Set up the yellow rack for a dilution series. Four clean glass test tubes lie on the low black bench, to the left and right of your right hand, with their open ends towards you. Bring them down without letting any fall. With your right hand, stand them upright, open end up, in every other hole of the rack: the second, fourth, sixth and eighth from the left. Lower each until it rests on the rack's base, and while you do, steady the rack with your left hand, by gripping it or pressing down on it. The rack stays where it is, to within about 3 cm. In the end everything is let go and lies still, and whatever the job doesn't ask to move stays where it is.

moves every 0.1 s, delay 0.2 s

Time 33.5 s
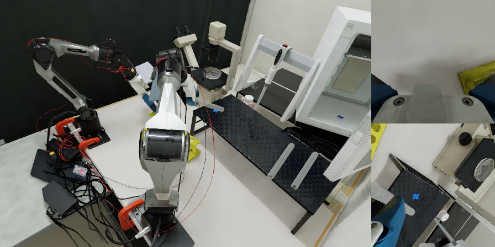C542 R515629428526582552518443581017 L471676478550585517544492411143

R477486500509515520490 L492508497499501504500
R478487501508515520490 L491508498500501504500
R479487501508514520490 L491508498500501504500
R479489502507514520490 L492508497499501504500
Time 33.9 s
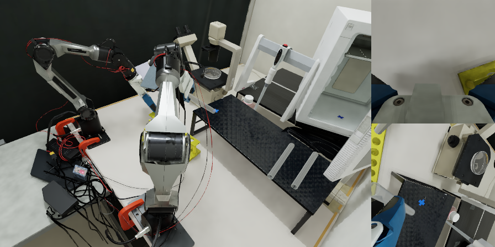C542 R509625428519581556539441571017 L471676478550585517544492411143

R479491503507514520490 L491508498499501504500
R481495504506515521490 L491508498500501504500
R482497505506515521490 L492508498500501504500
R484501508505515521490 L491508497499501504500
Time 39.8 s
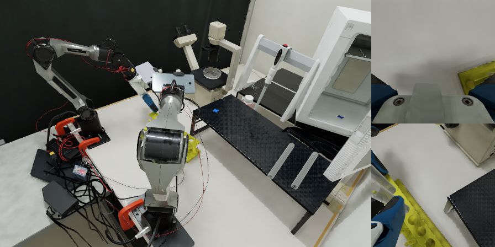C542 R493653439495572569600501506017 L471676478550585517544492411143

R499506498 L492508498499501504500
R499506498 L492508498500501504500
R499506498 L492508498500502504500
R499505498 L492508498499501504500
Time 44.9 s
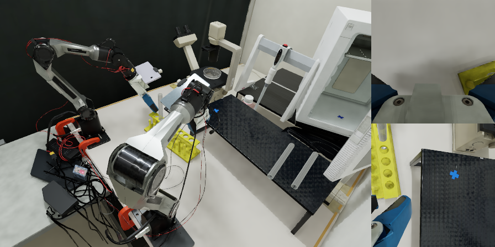C542 R522646410509584554571457555041 L471676478550585517544492411143

R526498473492482484500 L492507497500501504500
R525498474492481484500 L492507498499501504500
R525498475492481483500 L492508498499501504500
R525498475492481483500 L492507498500501504500
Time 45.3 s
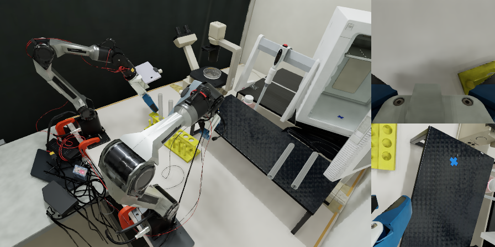C542 R534644400516585550548449571041 L471676478550585517544492411143

R525498476492482483500 L492507497500501504500
R525498477492482484500 L492508498499501504500
R525497477492482484500 L492508498499501504500
R525497478492481484500 L492507498500501504500
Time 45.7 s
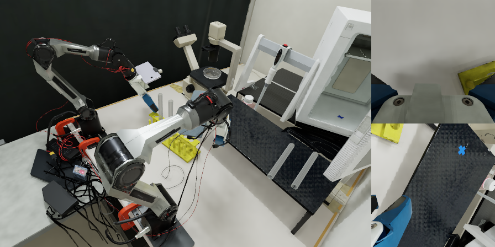C542 R542643392523585547527448581041 L471676478550585517544492411143

R525498479492481484500 L492507497500502504500
R524498481492481483500 L492508498499501504500
R524499482492482484500 L492508498499501504500
R524501483492482484500 L492507498500501504500
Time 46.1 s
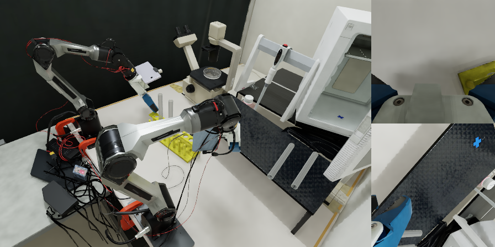C542 R552641384532584545502452588041 L471676478550585517544492411143

R524504483492482485500 L492507497500502504500
R524506484491482485500 L492507498499501503500
R524507485492483485500 L492508498499501504500
R525507485492483485500 L492508498500502504500
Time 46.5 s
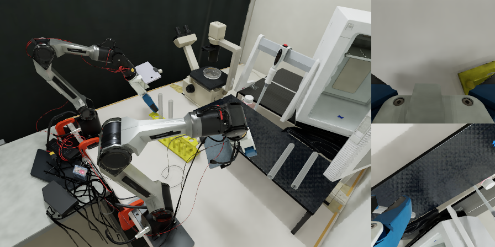C542 R561638378541580544477462590041 L471676478550585517544492411143

R526506485493483484500 L492507497500502504500
R526505486493483484500 L492507498500501504500
R517505492495488490500 L492508498500501504500
R515505493496489491500 L492508497499501504500
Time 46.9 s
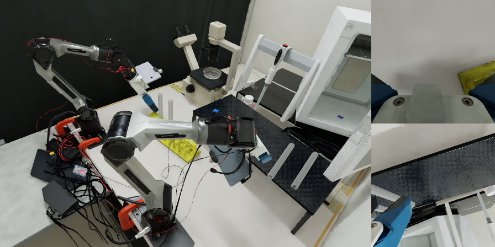C542 R570639372547576545455477586041 L471676478550585517544492411143

R514505493497490492500 L492507498499501504500
R515504492497490491500 L492507498500501504500
R509505496498493495500 L492508498500501504500
R507505497498494496500 L492508498499501504500
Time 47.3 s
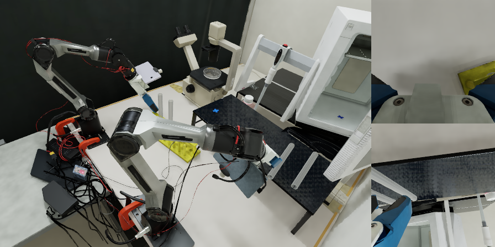C542 R576638368552572546443488581041 L471676478550585517544492411143

R506505497499494496500 L492507498499501504500
R507505497499494496500 L492507498500501504500
R507504497499494496500 L492508497500502504500
R506505498500495497500 L492508498499501504500
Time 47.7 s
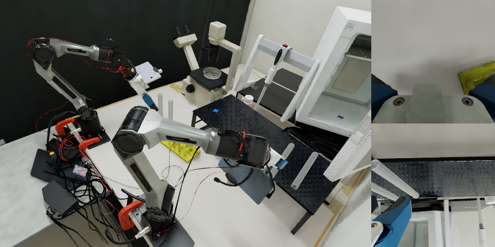C542 R579638366554570547437496578041 L471676478550585517544492411143

R506504497500495497500 L492508498500501504500
R505504499500495497500 L492507498500501504500
R502504501500496499500 L492508498499501504500
R500504502 L492508498499501504500
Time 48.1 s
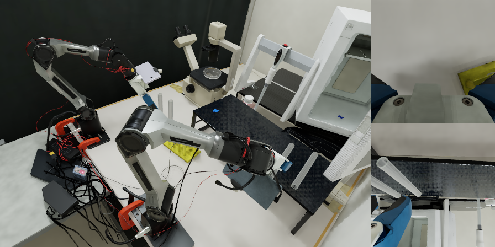C542 R582638364555568548434501575041 L471676478550585517544492411143

R499504503 L492507498500501504500
R499504503 L492507498500502504500
R499503503 L492508498499501504500
R499502502 L492508498500501504500
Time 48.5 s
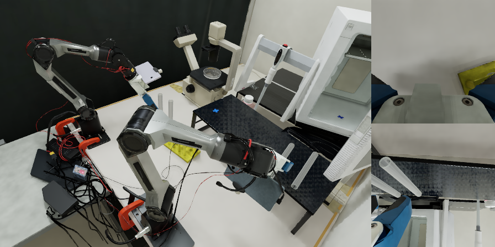C542 R582638364555567549432502574041 L471676478550585517544492411143

R498502502 L492507498500501504500
R498501502 L492507498499501503500
L492507498499501504500
L492508498500502504500
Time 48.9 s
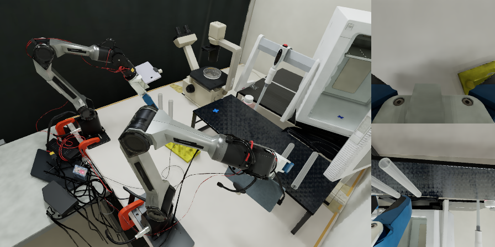C542 R582639364555567550432501573041 L471676478550585517544492411143

L492507497500502504500
L492507498500501504500
L492508498500501504500
R502508502499498501500 L492507498499501504500
R504514503498495502500 L492507498499501504500
R506521505497493503500 L492507498500501504500
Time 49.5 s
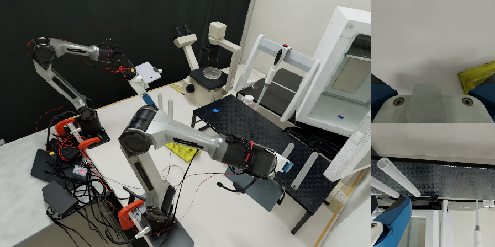C542 R582639364554567550432501573041 L471676478550585517544492411143

R506523506497492503500 L492507498500502504500
R505520506497493501500 L492508498499501504500
R504517504497495500500 L492508498500501504500
R504513503498498499500 L492507498500501504500
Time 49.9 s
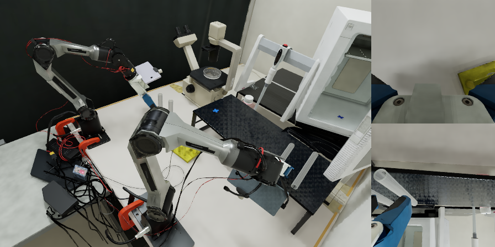C542 R584646365548570553427498569041 L471676478550585517544492411143

R503512502 L492507498499501504500
R502511501 L492508498499501504500
R502510502 L492507498500501504500
R502507501 L492507498500502504500
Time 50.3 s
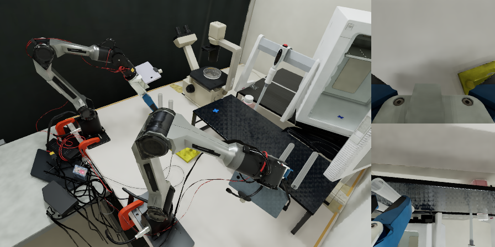C542 R584650366547571553425500566041 L471676478550585517544492411143

R502504501 L492507498499501504500
R501502501499500500493 L492507498500501504500
R501502501499500500493 L492507498500501504500
R501502501 L492508498499501504500
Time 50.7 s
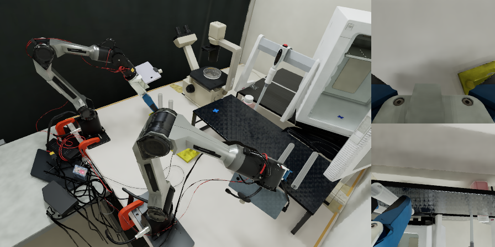C542 R585651366547571553425500566039 L471676478550585517544492411143

R501502500 L492507498499501504500
R501502500 L492507498500501504500
L492508498500502504500
R500502499500500500465 L492507498499501504500
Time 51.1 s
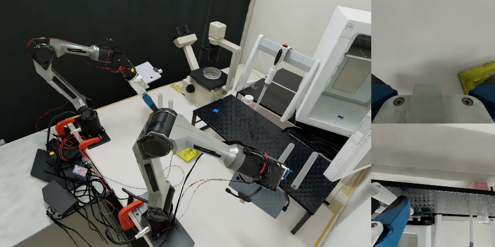C542 R585651367547571553425500566035 L471676478550585517544492411143

R499502499500500500465 L492507498500501504500
R499501499500500500480 L492508498500502504500
R499501500500500500483 L492508498499501504500
R499501500500500500483 L492507498500501504500
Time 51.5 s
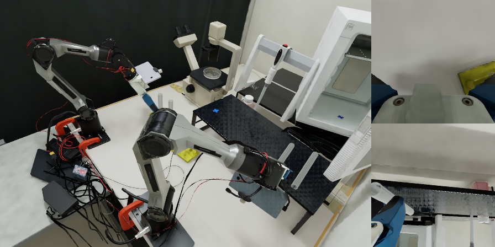C542 R585652367547571553425500566017 L471676478550585517544492411143

R499501500500500500483 L492507498500501504500
R499499500 L492507498499501504500
R499497500 L492507498499501504500
R499492500 L492507498500501504500
R499487500 L492507498500502504500
R500488500 L492508498499501504500
R500489500 L492507498500501504500
R500490501 L492507498500501504500
R500490501 L492508498499501504500
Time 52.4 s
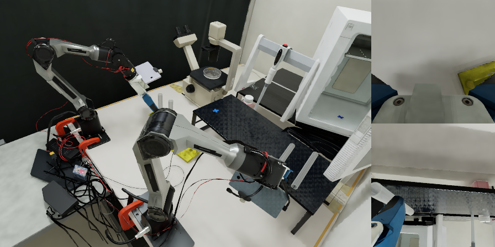C542 R585651367547571552426499567017 L471676478550585517544492411143

R500490501 L492507498499501504500
R500490501 L492507498500501504500
R500491501 L492508498500502504500
R500494501 L492507498500501504500
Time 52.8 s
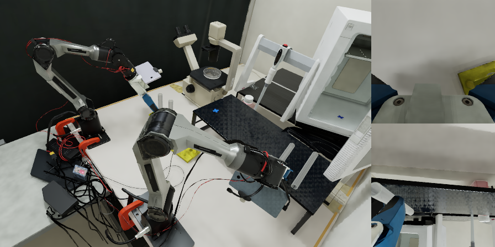C542 R585650367546571552426499567017 L471676478550585517544492411143

R500497500 L492507498500501504500
L492507498499501504500
L492507498499501504500
L492508498500502504500
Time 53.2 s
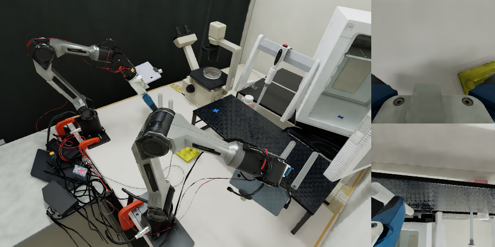C542 R585649367547571553425500566017 L471676478550585517544492411143

L492507498500502504500
R495496503501502502490 L492507498500501504500
R490493506503505505490 L492508498500501504500
R481489513505510510490 L492507498499501504500
R474487519507513514490 L492507498499501504500
R470488523509515516490 L492507498500502504500
R469489522509516516490 L492507498500502504500
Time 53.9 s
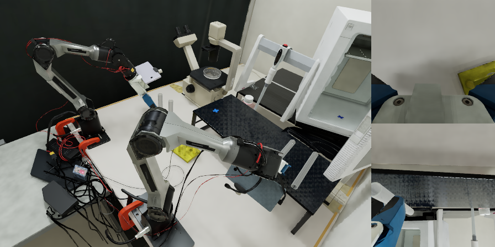C542 R582646369547572551430494571017 L471676478550585517544492411143

R469489522509516517490 L492507498500501504500
R468490521509517517490 L492507498500501504500
R468491520509517517490 L492507498499501504500
R469489520509517517490 L492507498499501504500
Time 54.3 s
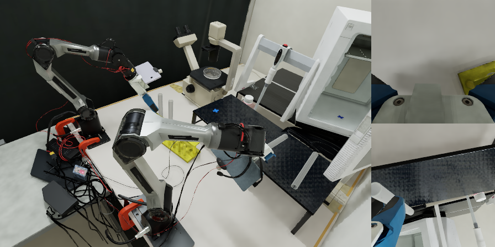C542 R571641377542575551446475580017 L471676478550585517544492411143

R470488519509516516490 L492507498500502504500
R471487519509517516490 L492507498500502504500
R471487518509517516490 L492507498500501504500
R471488517509517516490 L492508498500501504500
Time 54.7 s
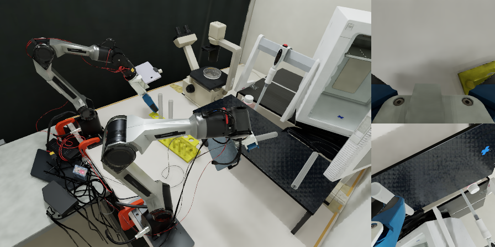C542 R560637384537577552468459585017 L471676478550585517544492411143

R472489516509517516490 L492507498499501504500
R472489516509516516490 L492507498499501504500
R473488516509516516490 L492508498500502504500
R473488516509516516490 L492507498500502504500
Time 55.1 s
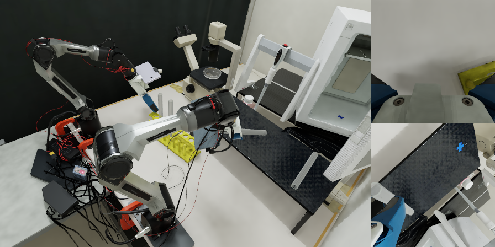C542 R549633391532578553492446584017 L471676478550585517544492411143

R473488515509517516490 L492507498500501504500
R474488515509517516490 L492507498500501504500
R475486514510517516490 L492507498500501504500
R476485514510516516490 L492507498499501504500
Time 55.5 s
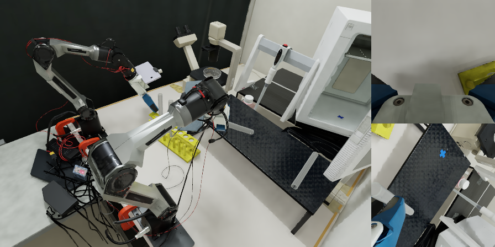C542 R539629396527579555517440578017 L471676478550585517544492411143

R477484514510516516490 L492507498499501504500
R477485514509516516490 L492507498500502504500
R478487513508516517490 L492507498500502504500
R479488513508516517490 L492507498500502504500
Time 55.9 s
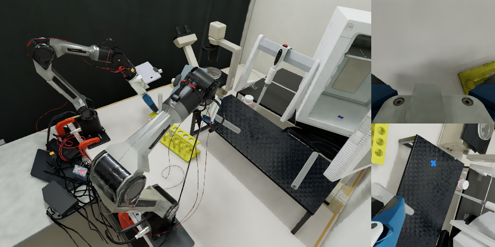C542 R529624401522578559542438566017 L471676478550585517544492411143

R480490514508516517490 L492507498500502504500
R481493515507515518490 L492508498500502504500
R484496516506515518490 L492508498500501504500
R485499518505515518490 L492507498500501504500
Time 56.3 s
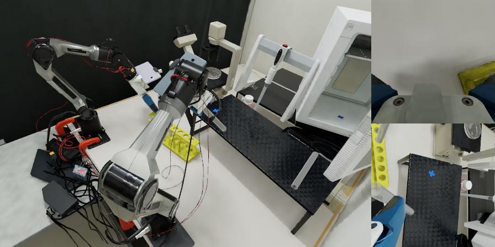C542 R520620405517575563564443551017 L471676478550585517544492411143

R485503520504515518490 L492507498499501503500
R487506521504516518490 L492507498499501503500
R489509524504516518490 L492507498500502504500
R489510527504516518490 L493507497500502504500
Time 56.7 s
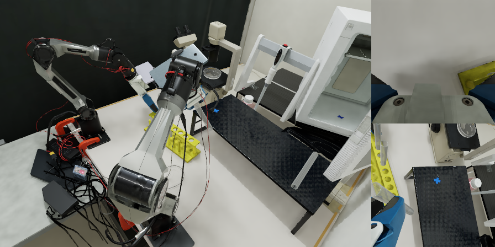C542 R514618409513574566582455535017 L471676478550585517544492411143

R489514529504515518490 L492507497500502504500
R489517529503515519490 L492507498500501504500
R490520529503514518490 L492507498500501504500
R492520526502513516490 L492507498500501504500
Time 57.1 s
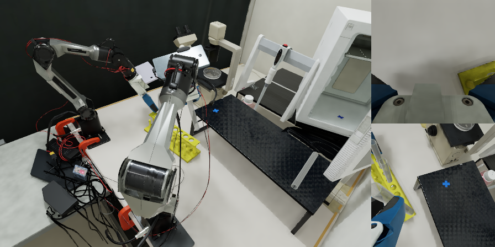C542 R509621416509574567595473517017 L471676478550585517544492411143

R493518523502510513490 L492507498500501504500
R495517519501508510490 L492507498500501504500
R496516516501506507490 L492507498500501504500
R497515513501504506490 L492507498500501504500
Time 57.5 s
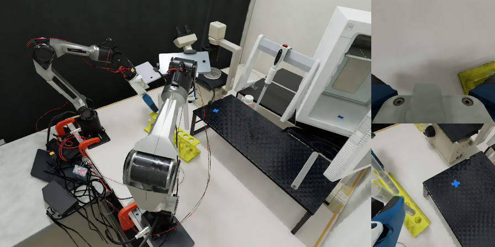C542 R506626423505574568600491502017 L471676478550585517544492411143

R498514512501503505490 L492507498500501504500
R498513511501503504490 L492507498500501504500
R497513511501503504490 L492507498500502504500
R497513511500504505490 L492507498500502504500
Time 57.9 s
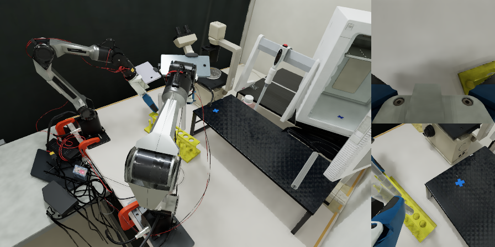C542 R505629425505573568600496498017 L471676478550585517544492411143

R498512510500503504490 L492507498500502504500
R499509508 L492507498500502504500
R499507506 L492507498500502504500
R500506505 L492507498500502504500
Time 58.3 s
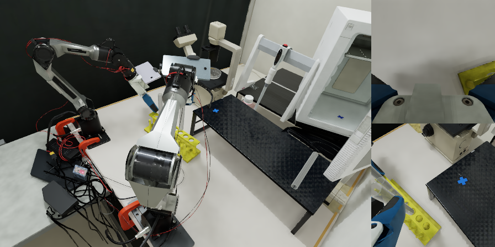C542 R505631427504573568600500494017 L471676478550585517544492411143

R500507505 L492507498500502504500
R500507505 L492507498500502504500
R500505504 L492507498500502504500
R499503503 L492507498500502504500
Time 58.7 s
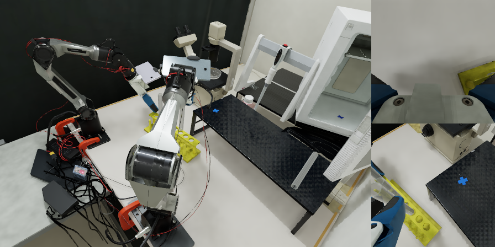C542 R505632427504573568600500494017 L471676478550585517544492411143

L492507498500502504500
L492507498500502504500
L492507498500502504500
L492507498500502504500
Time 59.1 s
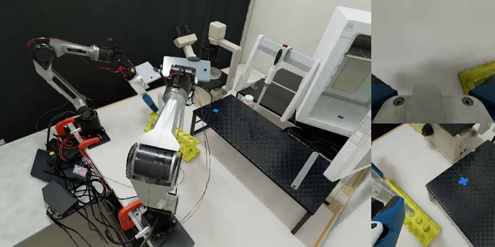C542 R505633428504573568600501494017 L471676478550585517544492411143

L492507498500502504500
L492507498500502504500
R500502498500499499490 L492507498500502504500
R500503497 L492507498500502504500
R500505497 L492507498500502504500
R500505497500499498490 L492507498500502504500
R501504498 L492507498500502504500
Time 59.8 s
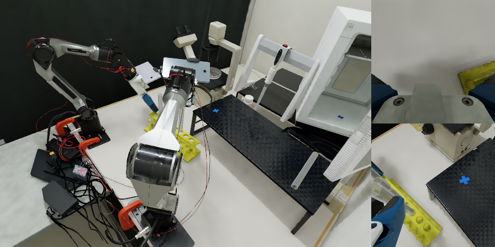C542 R505635428504574567600501494017 L471676478550585517544492411143

R501502499 L492507498500502504500
R502502499 L492507498500502504500
R501504497 L492507498500502504500
R501505498 L492507498500502504500
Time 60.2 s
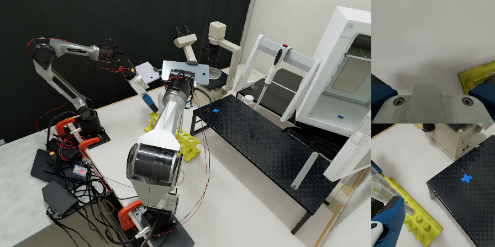C542 R504637428503574568600501494017 L471676478550585517544492411143

R501505498 L492507498500502504500
R501509499 L492507498500502504500
R501513499 L492507498500502504500
R501518499 L492507498500502504500
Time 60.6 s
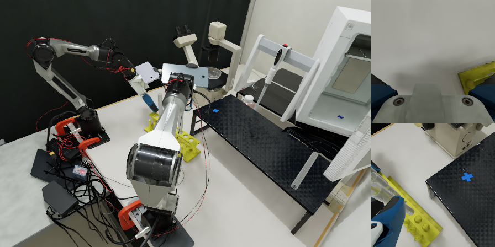C542 R504640428504574567600500495017 L471676478550585517544492411143

R502518499 L492507498500502504500
R502511499 L492507498500501504500
R502509499 L492508498500501504500
R502508499 L492507498500501504500
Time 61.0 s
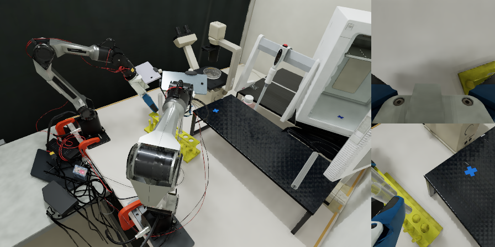C542 R504648428504574567600500495017 L471676478550585517544492411143

R502508499 L492507498500501504500
R502504499 L492507498500502504500
R502502500 L492507498500501504500
R502502500 L492507498500502504500
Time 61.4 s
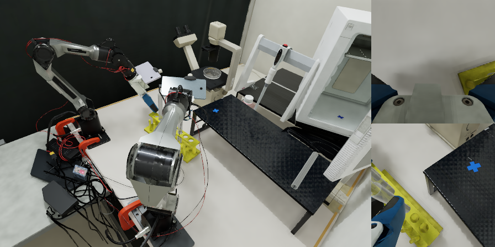C542 R504651427504574567600500495017 L471676478550585517544492411143

R502503500 L492507498499501504500
R501504500 L492507498500502504500
R501506500 L492507498500502504500
R502505500 L492507498500502504500
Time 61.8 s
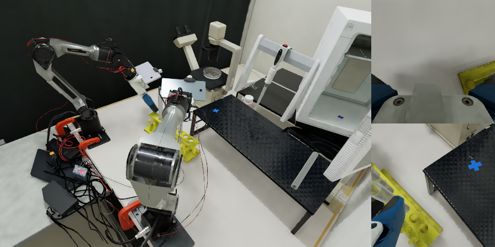C542 R504653427504574568600499495017 L471676478550585517544492411143

R502505499 L492507498500502504500
R501505498 L492508498500502504500
R501505497 L492507498500502504500
R501505497 L492507498500502504500
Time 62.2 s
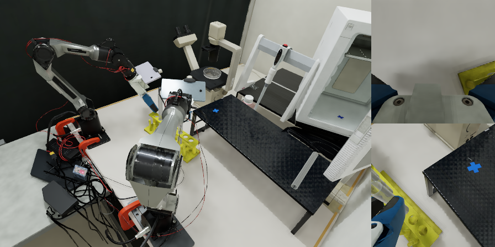C542 R504653428504572569600499496017 L471676478550585517544492411143

R501505497 L492507498500502504500
R500505497 L492507498500502504500
R500504497 L492507498500502504500
R500504497 L492507498500502504500
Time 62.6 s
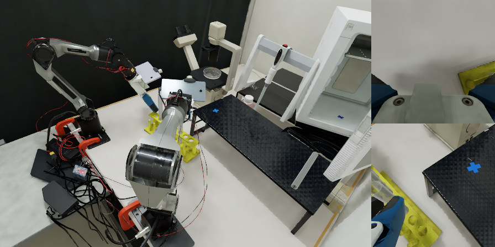C542 R504653428504572569600499495017 L471676478550585517544492411143

R500504497 L492507498500502504500
R500504497 L492507498500502504500
R500504497 L492508498500502504500
R500503498 L492507498500502504500
R500503498 L492507498500502504500
R500503498 L492508498500502504500
R500503498 L492507498500502504500
R500503498 L492507498500502504500
R500503498 L492508498500502504500
R500502498 L492507498500502504500
R500502498 L492507498500502504500
R500502498 L492507498500502504500
R500502498 L492507498500502504500
R500502499 L492507498500502504500
R500502499 L492507498500502504500
R500502499 L492507498500501504500
R500502499 L492507498500502504500
R500502499 L492508498499502504500
R500502499 L492507498500502504500
L492507498500502504500
L492508497499501504500
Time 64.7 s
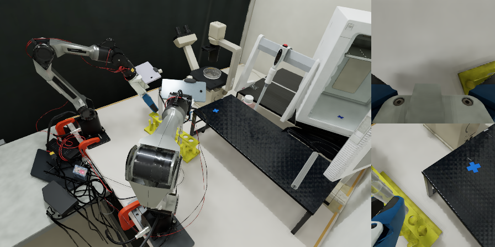C542 R504653428504572569600499495017 L471676478550585517544492411143

R500501499500500500525 L492507498500501504500
R500501499500500500525 L493507498500501503500
R500500500500500500519 L493507498499501503500
R501485510506500500500 L493506498500501503500
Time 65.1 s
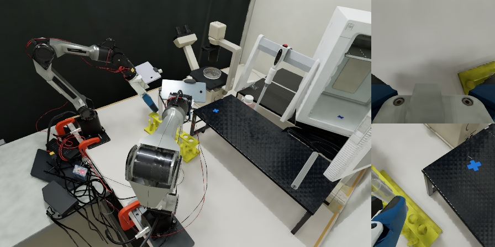C542 R504655426504574567600499495030 L471676478550585517544492411143

R502478515508500499500 L494505499500501503500
R502479514508500499500 L494505499500501503500
R502483511506501499500 L494505499
R500485502504500500500 L494506498500501503500
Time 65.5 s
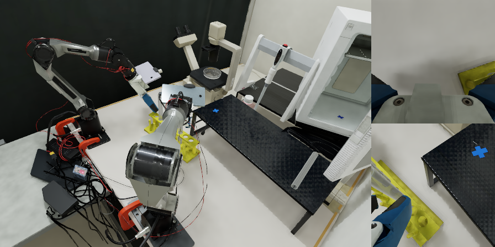C542 R504658425503576565600500496041 L471676478550585517544492411143

R499486495 L494506498500501503500
R503485484499497496500 L494505499500501503500
R507486474496495494500 L494505499500501503500
R515491470493491489500 L494505498500501503500
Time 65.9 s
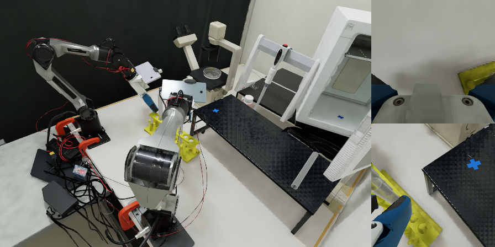C542 R505652427504572569600499495041 L471676478550585517544492411143

R519496469491488486500 L494506498500501503500
R522500471491485484500 L493506498500501503500
R523501472490484483500 L494506498500501503500
R524501474490483483500 L494505499500501503500
